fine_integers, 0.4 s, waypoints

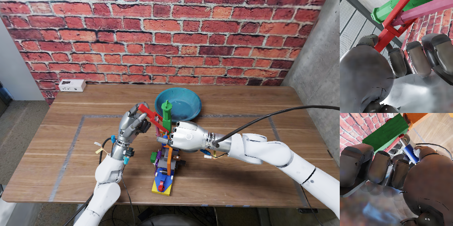R 451 35 270, 40 61 -68, -13 -70 -70, 13, tips -16 -145 243, -15 -166 244, -3 -137 150, 18 -140 143, 34 -151 127. L 520 102 349, -10 -73 68, 99 -16 -3, 18, tips -43 152 235, -42 177 235, -19 146 142, 0 150 131, 19 159 122. Camera 41 8 890, 66 1 -75, 2 -100 0
45116,3468,27014,-23327,3501,-4270,1292,-1576,-14483,24345,-1459,-16583,24423,-334,-13707,15011,1823,-14026,14279,3426,-15143,12662,52027,10218,34938,6900,6265,-16300,1761,-4257,15228,23496,-4247,17747,23506,-1908,14577,14193,0,15006,13135,1892,15883,12211

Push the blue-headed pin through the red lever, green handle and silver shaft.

45927,3371,27107,-23336,3516,-4334,0,-1587,-14463,24356,-1455,-16570,24417,-340,-13717,15000,1823,-14026,14279,3425,-15145,12661,52032,10265,34978,6889,6250,-16302,0,-4265,15212,23504,-4243,17738,23502,-1908,14577,14193,-2,15009,13130,1892,15884,12211
